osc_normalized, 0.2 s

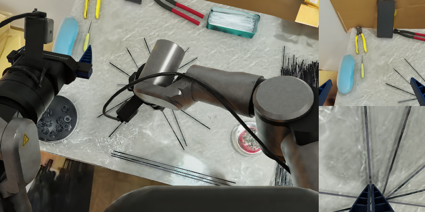R 411 41 18, 12 13 -98, 64 75 18, 2. L 445 210 263, 83 -14 -54, -18 -98 -1, 101. Camera 149 7 860, 26 -1 -96, 1 -100 1

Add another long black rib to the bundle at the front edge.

[-0.017, -0.004, 0.135, 0.000, 0.000, 0.000, 1.00, 0.000, 0.000, 0.000, 0.000, 0.000, 0.000, -1.00]
